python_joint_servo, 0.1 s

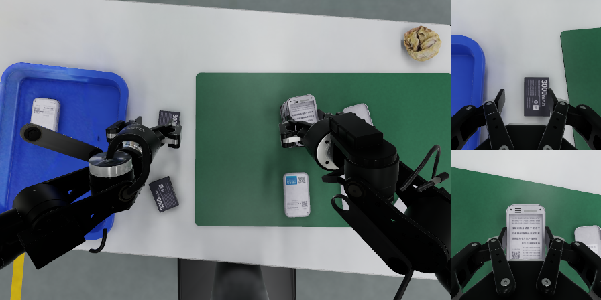R joints 28 -5 43 72 -110 43 -40, 387 -122 86, 41 10 -91, 22 -98 0, 59. L joints -44 17 -2 -73 -107 11 -44, 368 193 50, 42 -2 -91, -5 -100 0, 67. Camera 307 31 695, 1 1 -100, 4 -100 -1
right.servo_j([0.493, -0.096, 0.746, 1.250, -1.914, 0.752, -0.700])
right.gripper.move(0.059)
left.servo_j([-0.768, 0.300, -0.043, -1.281, -1.873, 0.193, -0.767])
left.gripper.move(0.067)

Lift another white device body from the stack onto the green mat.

right.gripper.move(0.050)
left.servo_j([-0.766, 0.245, -0.028, -1.239, -1.871, 0.169, -0.767])
left.gripper.move(0.066)
